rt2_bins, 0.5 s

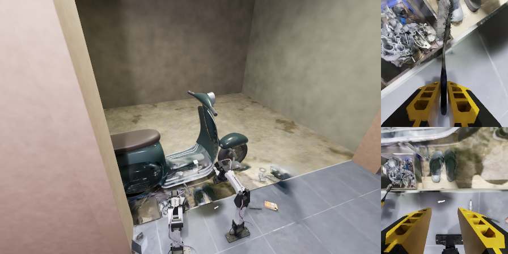R 336 -222 448, 36 0 -93, -1 -100 0, 46. L 296 131 252, 14 -36 -92, -56 -80 23, 10. Camera -652 376 1635, 83 -28 -49, -32 -95 0

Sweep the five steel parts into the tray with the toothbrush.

0 128 128 128 128 128 128 130 110 24 131 112 135 200 255
